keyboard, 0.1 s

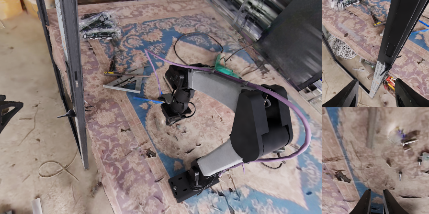R 156 583 285, -6 98 -21, 91 14 38, 12. L -273 378 197, 29 57 77, 94 -2 -34, 38. Camera 675, 17 84 51, 98 -20 0

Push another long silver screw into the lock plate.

R> d3 f5 s1 q1 l1 x1 L> x1
